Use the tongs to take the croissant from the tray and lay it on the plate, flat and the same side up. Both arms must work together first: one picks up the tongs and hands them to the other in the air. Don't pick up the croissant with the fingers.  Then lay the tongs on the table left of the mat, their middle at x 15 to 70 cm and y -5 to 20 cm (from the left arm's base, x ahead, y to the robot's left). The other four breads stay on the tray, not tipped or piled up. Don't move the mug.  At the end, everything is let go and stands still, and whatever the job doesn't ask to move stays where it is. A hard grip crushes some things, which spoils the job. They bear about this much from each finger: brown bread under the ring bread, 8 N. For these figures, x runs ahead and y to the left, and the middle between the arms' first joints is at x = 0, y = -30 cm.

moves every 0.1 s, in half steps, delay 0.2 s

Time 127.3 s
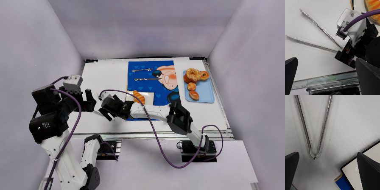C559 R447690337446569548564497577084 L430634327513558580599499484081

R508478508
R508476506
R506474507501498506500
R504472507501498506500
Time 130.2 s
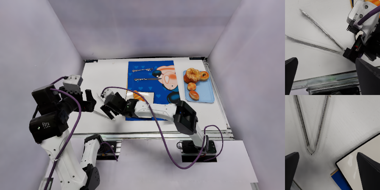C559 R450685338444567548564499577084 L430634327513558580599499484081

hold
hold
hold
hold
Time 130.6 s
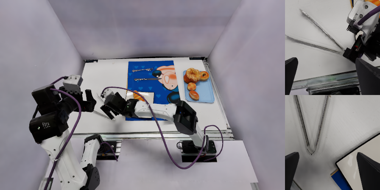C559 R450685338444567548564499577084 L430634327513558580599499484081

hold
hold
hold
hold
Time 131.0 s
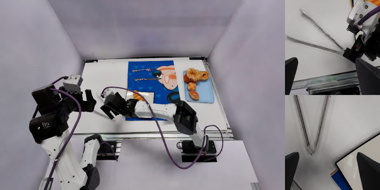C559 R450685338444567548564499577084 L430634327513558580599499484081

hold
hold
hold
hold
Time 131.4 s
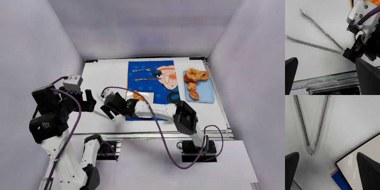C559 R450685338444567548564499577084 L430634327513558580599499484081

done
